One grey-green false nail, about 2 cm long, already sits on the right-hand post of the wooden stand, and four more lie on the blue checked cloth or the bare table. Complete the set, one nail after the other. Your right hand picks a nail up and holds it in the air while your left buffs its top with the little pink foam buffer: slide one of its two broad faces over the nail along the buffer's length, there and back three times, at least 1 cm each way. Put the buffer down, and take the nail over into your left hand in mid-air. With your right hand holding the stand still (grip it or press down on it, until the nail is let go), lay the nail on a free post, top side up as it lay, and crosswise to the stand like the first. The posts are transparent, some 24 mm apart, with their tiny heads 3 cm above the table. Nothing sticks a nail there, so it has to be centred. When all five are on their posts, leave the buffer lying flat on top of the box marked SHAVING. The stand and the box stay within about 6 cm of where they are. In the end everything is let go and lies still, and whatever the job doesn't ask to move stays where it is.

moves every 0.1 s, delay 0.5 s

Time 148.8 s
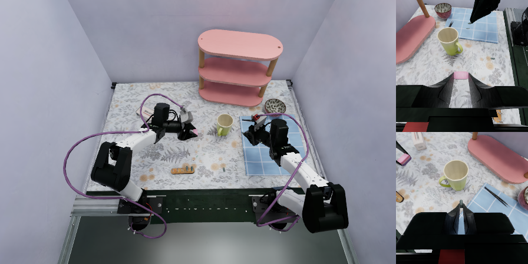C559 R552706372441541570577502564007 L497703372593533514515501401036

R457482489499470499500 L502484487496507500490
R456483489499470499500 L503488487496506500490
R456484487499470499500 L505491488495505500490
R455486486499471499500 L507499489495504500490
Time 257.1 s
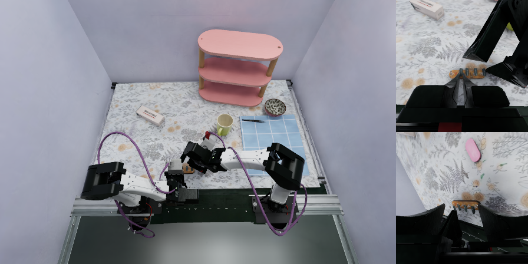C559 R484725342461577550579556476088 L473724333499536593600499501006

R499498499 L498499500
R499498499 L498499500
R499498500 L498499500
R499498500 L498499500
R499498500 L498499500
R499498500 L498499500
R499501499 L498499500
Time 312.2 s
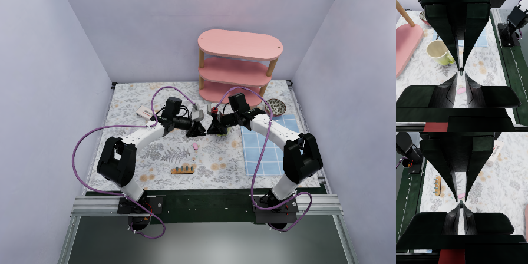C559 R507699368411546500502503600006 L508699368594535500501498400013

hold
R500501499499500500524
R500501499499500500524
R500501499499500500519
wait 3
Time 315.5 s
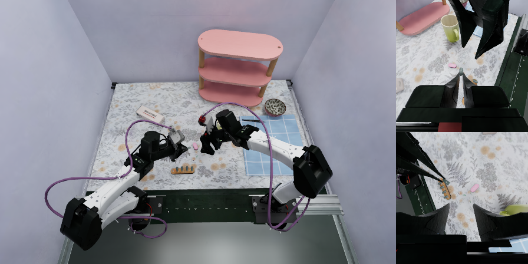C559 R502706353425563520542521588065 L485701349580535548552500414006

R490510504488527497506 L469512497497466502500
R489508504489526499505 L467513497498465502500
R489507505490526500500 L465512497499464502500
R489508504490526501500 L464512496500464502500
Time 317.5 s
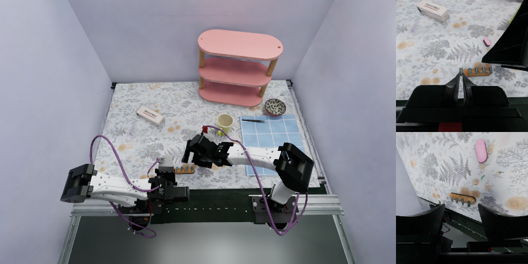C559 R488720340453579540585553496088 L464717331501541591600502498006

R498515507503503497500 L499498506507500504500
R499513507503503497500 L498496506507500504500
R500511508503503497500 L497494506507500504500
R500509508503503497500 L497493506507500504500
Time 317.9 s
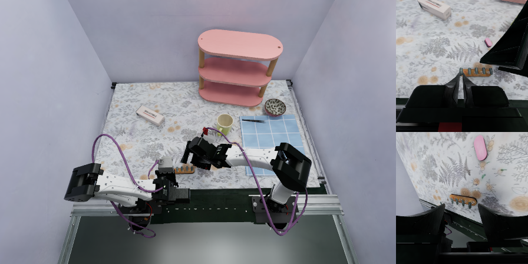C559 R487722340453578541584554492088 L465719331499541591600498502006

R500509508503503497500 L496493506507500505500
R501509508503503497500 L496493506507500505500
R501509508504503497500 L495493506507500505500
R501509508504503497500 L495492506507501505500
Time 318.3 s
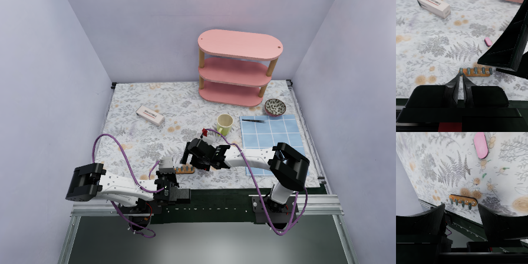C559 R486724340453579541584554492088 L465720331499541591600497502006

R501509508504503497500 L495492506507501505500
R501509508503503497500 L495492506507501505500
R501509508503503497500 L496492506507501506500
R501509506502502497500 L495492506507500506500
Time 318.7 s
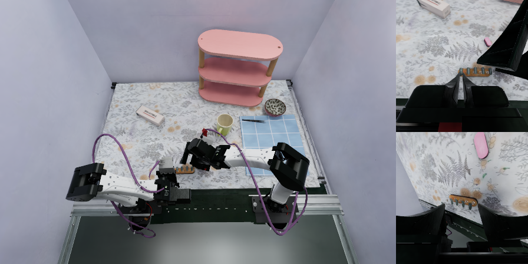C559 R486724340453578541584554492088 L466720331499541591600497502006

R501507506502502498500 L496493505506500506500
R500506505502502498500 L496493505505500506500
R500506505502502498500 L496493504505501505500
R501506505502502498500 L496493504505501505500
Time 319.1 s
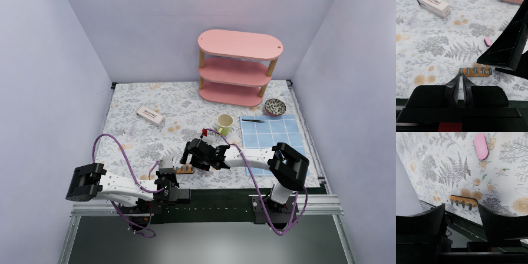C559 R486724340454578542584554492088 L466720331499540591600496503006

R501506505502502498500 L496493504505501504500
R501506505502502498500 L496493504505500505500
R501506505502502498500 L496493504505500505500
R501506505502502498500 L496493504505500505500
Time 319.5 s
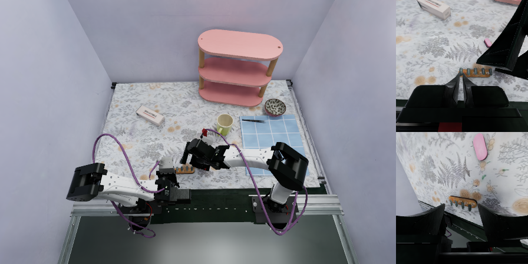C559 R486724340454578542584554492088 L465720332499539592600497502006

R501505504 L496493504505501505500
R500504503 L496493504505501505500
L497494504504500504500
L497495503504500504500
L497495503503500504500
L497495503503500504500
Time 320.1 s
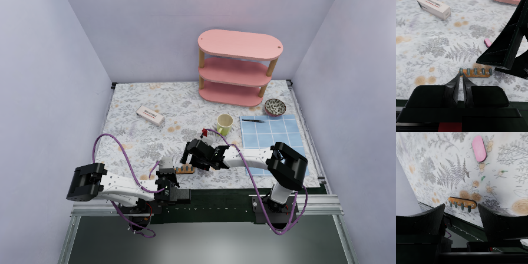C559 R486725341455578543584553491088 L465720332499539592600497502006

L498495502503500503500
L498495502503500503500
L498495502503500503500
L498495503503500503500
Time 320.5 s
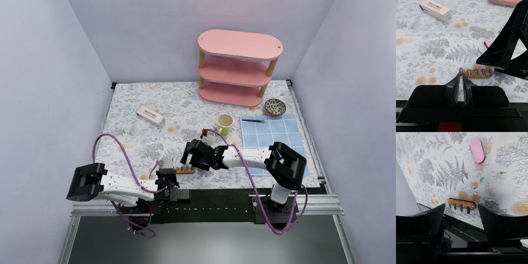C559 R486726342456578544585552491088 L465719332499537593600498502006

L499495503503500502500
L499495502502501502500
L499496502
L499496502
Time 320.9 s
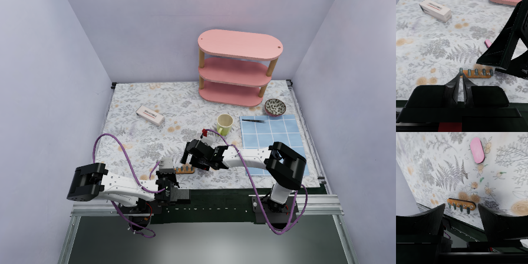C559 R486726342456578544585552491088 L465719332498537593600499502006

L499496502
L499497502
L500497502
L500497502
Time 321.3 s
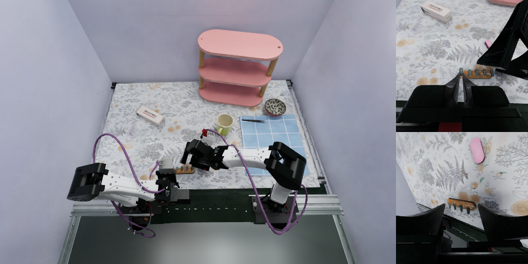C559 R486726342456578544585552491088 L465719332498537593600499502006

R498498499500499501500 L500500502
R497498498499499502500 L501503502
R495497497499498503500 L502505502
R494496496498498503500 L501507502
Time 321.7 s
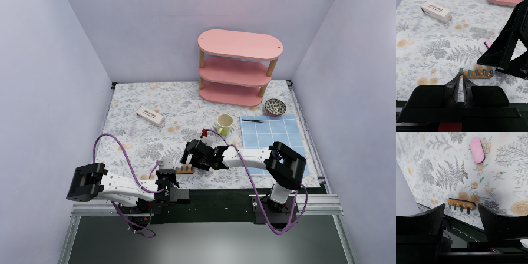C559 R486726342456578544585552491088 L465719332498537593600500502006

R493496496498497504500 L501508502502500502500
R493496494497497504500 L500508502
R492496494497496504500 L501508503
R493496494497496504500 L501507503
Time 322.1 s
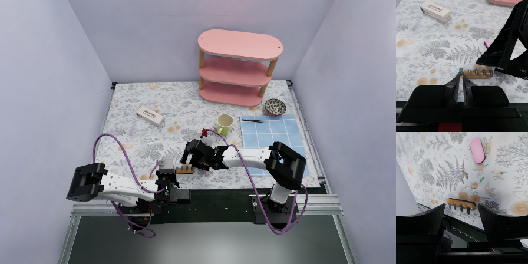C559 R486726342456578544585552491088 L465719332499537593600499502006

R493496494497496504500 L501506503
R493496494498496504500 L500505502
R495497495498497503500 L499504502
R496498496498497502500 L498503503
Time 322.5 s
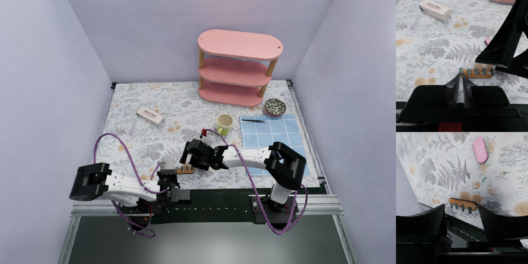C559 R485725341454577544584554492088 L465722332498536593600500502006

R497498496498498502500 L498502503
R497499496498498501500 L498501502
R498499496498498501500 L498500502
R498499496498498501500 L498500502502500503500
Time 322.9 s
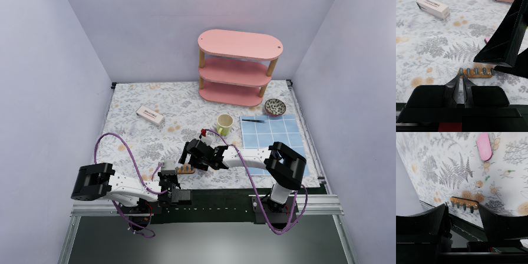C559 R483725341452577542582556492088 L466724332499536593600499502006

R498498496498498502500 L498500502502501503500
R498498496498498502500 L498500502
R498498496498498501500 L498499503
R498498497 L498499503
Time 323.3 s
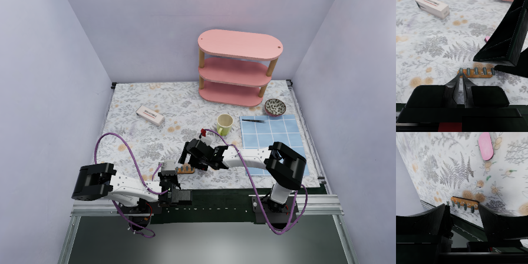C559 R483725341452577542582556492088 L466724332499536593600499502006

R498498497 L498499502
R498498496 L498498502
R498498497 L498498502
R498498497 L498498502
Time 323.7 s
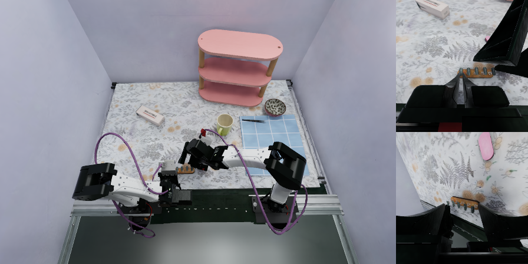C559 R483725341452577542582556492088 L466724332499536593600499501006

R498498497 L498498502
R498498497 L498498502
R498498496 L498498502
R498498497 L498498502
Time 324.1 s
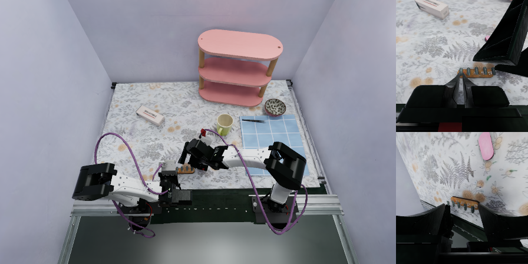C559 R483725341451577542582556492088 L466725332499536593600500501006

R499498498 L498499502
R499498499 L498500501
R499498499
R499498499
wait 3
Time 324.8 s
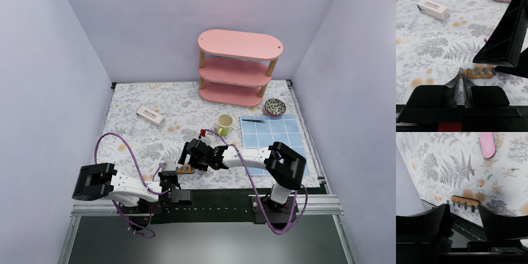C559 R483725340451577541582557493088 L466724333499535594600501500006

hold
hold
hold
hold
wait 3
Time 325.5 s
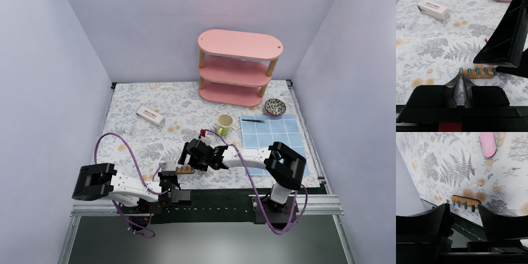C559 R483725340450577540582557493088 L466724333499535594600501500006

hold
R500502500
R500504500
R500505499499500500500
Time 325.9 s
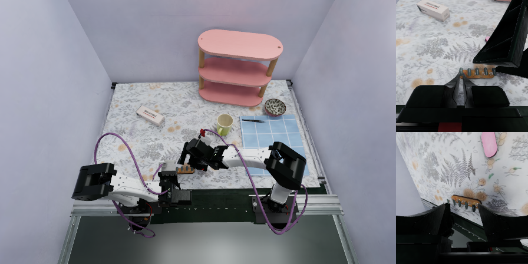C559 R483724340450577540582557493088 L466724333499535594600501501006

R500505499
R499506499
R499506499
R500507500
R500506500499500500500
R500506500
R500506500
R500506500500500499500
R500506500
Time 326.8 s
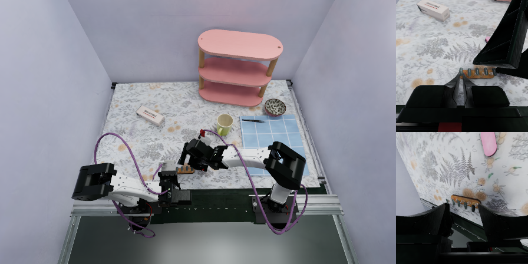C559 R483725339451578539582556493088 L466724333499535594600501501006

R500507500
R500506500
R500506500
R500506500500500499500
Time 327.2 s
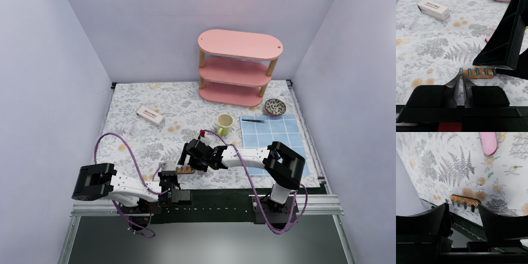C559 R483726339451578538583556492088 L466724333499535594600501501006

R500507500
R500507500
R500506500
R500507500
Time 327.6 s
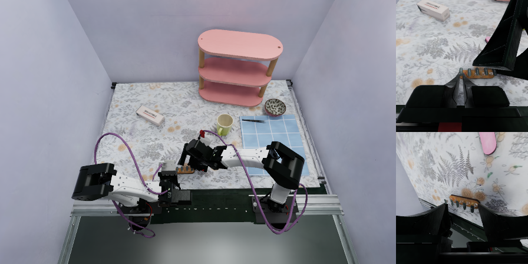C559 R483727339451578538583555492088 L466724333499535594600501501006

R500508500
R500508500500500499500
R500500500500500500500
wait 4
R501502500 L500501500499499499500
R501504499 L500502499
R502505499499500498500 L500503499498498498500
R502507499 L501504498498498497500
R502507499 L501504498498499498500
R502507499 L501503498
R502506499 L500503498
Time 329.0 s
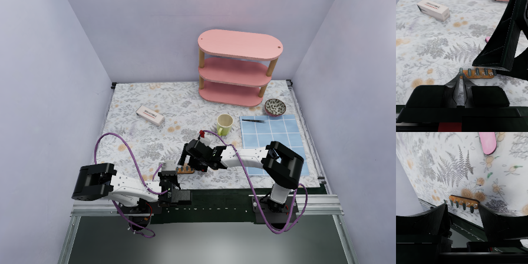C559 R483727339451579538583555492088 L466724333499535594600501501006

R502506499 L500503498
R502506499 L500503498
R502506499 L500503498
R502506499 L500503498
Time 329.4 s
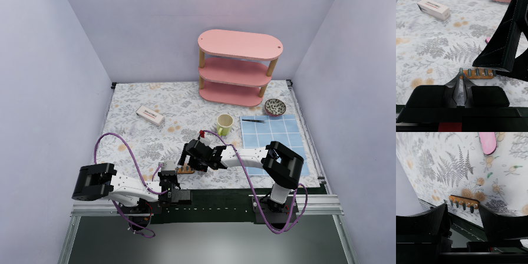C559 R483727339451579538583555492088 L466724333499535594600500502006

R502506499 L500503498
R503506499 L500503498
R503506499 L500503498
R503506498 L500503499
R503506499 L500503499
R503506499
R503506499
R503506499
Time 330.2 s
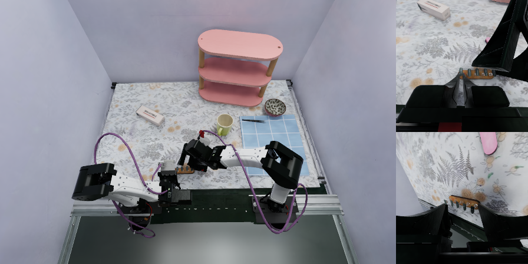C559 R482727339451579538583555492088 L466724333499535594600499502006

R503506499
R503506499 L500501500500500501512
R503506499 L500500500500500501512
R503505499 L500500500500500500510
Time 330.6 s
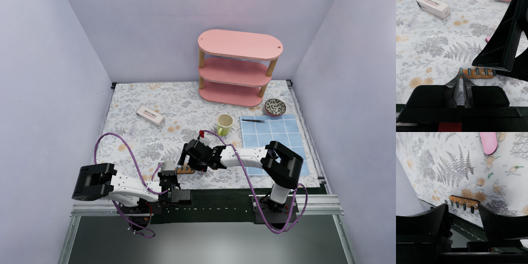C559 R482727339451579538583555492088 L466725333498536593600499502006

R503506499
R503506499
R503506499
R503505499
R503506499 L501496502502500500500
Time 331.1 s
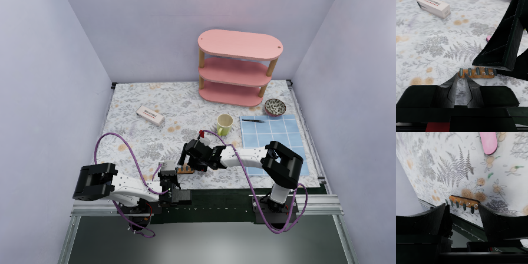C559 R482727339451579538583555492088 L466725333498536593600500502017

R503505498 L501493503504500500500
R503506499 L501492504506500500500
R503506499 L501490505507500500500
R502499500501501500500 L501490505507500501500
R501493502502501501500 L501490505506501500500
R502491503 L501487502506501500500
R502490503503501501500 L502483500505501500500
R502490503503501501500 L502480498505501500500
R502490503502502501500 L504478497505501499500
R502490503502502501500 L504479496505501499500
